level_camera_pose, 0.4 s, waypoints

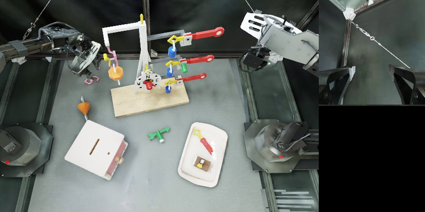R 348 490 511, 40 55 73, -88 1 48, 62. L -259 763 498, 0 100 0, -45 0 -89, 38. Camera 821, 1 91 42, 100 -1 0
R587623378540555573412501548062 L435691375500600500455500411038

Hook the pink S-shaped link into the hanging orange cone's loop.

L435702374500600500454500411038
